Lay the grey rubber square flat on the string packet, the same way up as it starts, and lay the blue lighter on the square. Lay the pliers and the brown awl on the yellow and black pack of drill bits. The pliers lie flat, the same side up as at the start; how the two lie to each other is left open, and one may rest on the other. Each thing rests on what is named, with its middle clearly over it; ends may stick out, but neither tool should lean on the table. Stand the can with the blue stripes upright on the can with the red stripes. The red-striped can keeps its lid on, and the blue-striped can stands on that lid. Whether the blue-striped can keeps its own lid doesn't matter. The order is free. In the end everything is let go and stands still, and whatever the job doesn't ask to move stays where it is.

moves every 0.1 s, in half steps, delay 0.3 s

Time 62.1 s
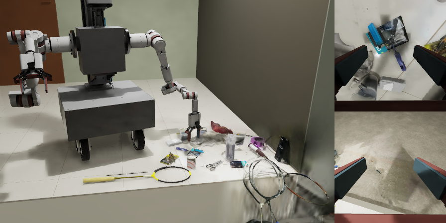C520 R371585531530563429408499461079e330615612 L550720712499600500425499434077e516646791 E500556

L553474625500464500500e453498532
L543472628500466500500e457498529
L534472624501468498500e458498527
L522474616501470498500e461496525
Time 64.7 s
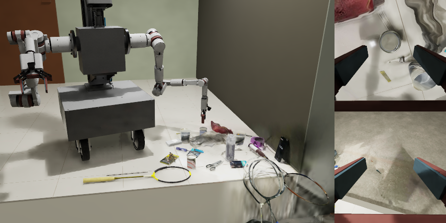C520 R371585531530563429408499461079e330615612 L573715776501600499477499403077e490646804 E500556

L500526500
L500526500
L500526500e495508487
L500528500e495508487
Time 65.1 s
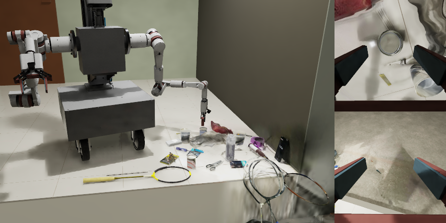C520 R371585531530563429408499461079e330615612 L572721776500600499477500403077e489647803 E500556

L498528499
L497526501
L498526499
L500526500
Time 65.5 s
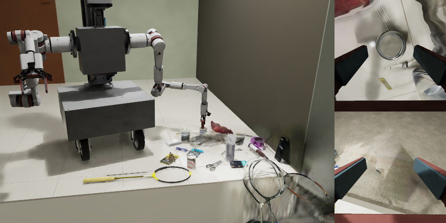C520 R371585531530563429408499461079e330615612 L573726777500600500477500403077e488647801 E500556

L500524500
L500522500
L498518499
L498512499
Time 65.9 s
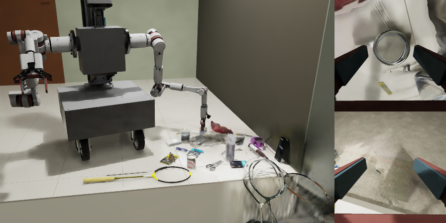C520 R371585531530563429408499461079e330615612 L573731777500600500477500403077e488648801 E500556

L500506500500500500464
L500504500500500500464
L500502500500500500473
L500500500500500500484
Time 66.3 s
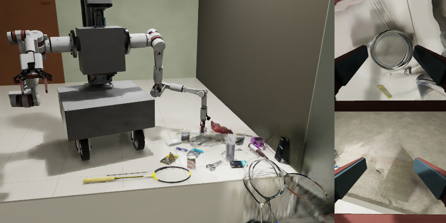C520 R371585531530563429408499461079e330615612 L572734777500600500477500403073e488648800 E500556

L500502500500500500484
L500502500500500500484
L501488498
L500478500
L500474500
L500472500
